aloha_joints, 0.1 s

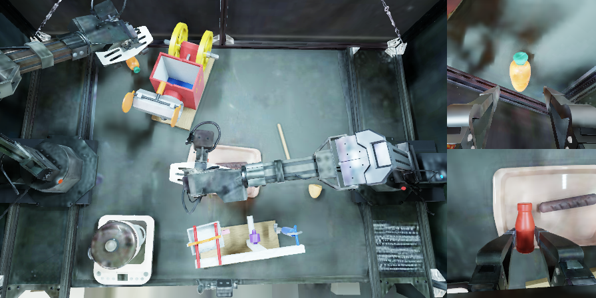R joints 6 42 -28 -14 79 105, -12 60 51, 25 -3 -97, -10 -100 1, 27. L joints 51 9 25 28 52 -89, 338 285 78, 32 22 -92, -54 84 1, 53. Camera -122 33 850, 22 -4 -97, -1 -100 4
[0.889, 0.164, 0.428, 0.493, 0.914, -1.552, 0.86, 0.100, 0.728, -0.496, -0.250, 1.386, 1.831, 0.43]

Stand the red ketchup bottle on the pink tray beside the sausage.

[0.889, 0.164, 0.428, 0.493, 0.914, -1.552, 0.87, 0.116, 0.722, -0.511, -0.254, 1.394, 1.843, 0.00]
